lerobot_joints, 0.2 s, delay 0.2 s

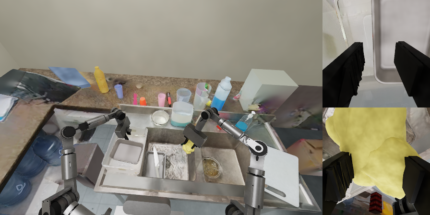R joints 48 57 -34 -59 144 87 83, 428 -210 238, -14 18 -97, -68 -73 -4, 48. L joints -52 51 48 -73 -141 69 60, 528 251 143, 0 -14 -99, -99 13 -2, 38. Camera -64 -42 1123, 69 4 -73, 8 -100 2
{"right_j1.pos": 48.4, "right_j2.pos": 56.9, "right_j3.pos": -34.3, "right_j4.pos": -59.2, "right_j5.pos": 144.0, "right_j6.pos": 86.8, "right_j7.pos": 82.8, "right_grip.pos": 66, "left_j1.pos": -51.7, "left_j2.pos": 51.5, "left_j3.pos": 47.5, "left_j4.pos": -73.1, "left_j5.pos": -140.9, "left_j6.pos": 68.9, "left_j7.pos": 60.2, "left_grip.pos": 52}

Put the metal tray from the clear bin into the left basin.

{"right_j1.pos": 48.2, "right_j2.pos": 57.0, "right_j3.pos": -34.4, "right_j4.pos": -58.9, "right_j5.pos": 143.9, "right_j6.pos": 86.7, "right_j7.pos": 82.8, "right_grip.pos": 9, "left_j1.pos": -45.8, "left_j2.pos": 49.0, "left_j3.pos": 49.3, "left_j4.pos": -75.4, "left_j5.pos": -138.5, "left_j6.pos": 60.9, "left_j7.pos": 62.4, "left_grip.pos": 50}
